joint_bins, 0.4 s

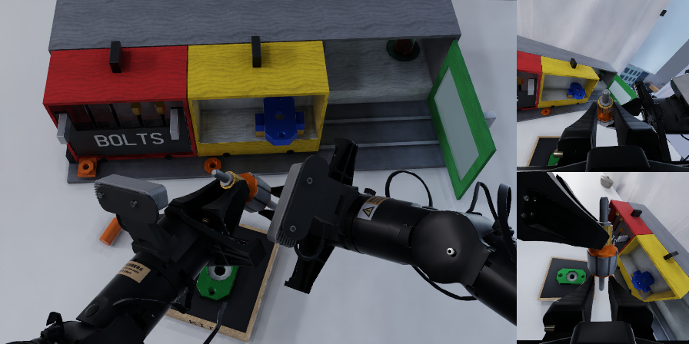R joints 42 79 -49 47 18 -76, 261 0 194, 45 67 -59, 89 -32 31, 19. L joints -61 66 -28 -52 -35 11, 255 48 237, 83 -53 -19, -40 -80 46, 20. Camera -9 17 755, 48 0 -88, 1 -100 0

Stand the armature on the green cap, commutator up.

129 127 128 125 128 132 48 128 128 128 129 128 127 26
